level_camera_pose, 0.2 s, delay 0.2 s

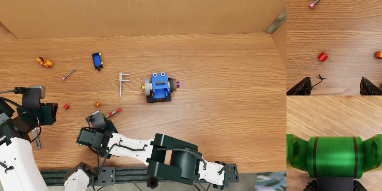R -183 767 149, -26 80 54, 86 -6 50, 26. L -343 575 182, -1 77 64, 100 -1 2, 42. Camera 785, 1 93 37, 100 -1 0
R454692287474580554586494550026 L414644295499577564600499502042

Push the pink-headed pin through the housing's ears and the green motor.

R454692287474580554586494550000 L407646308514575564598498482042
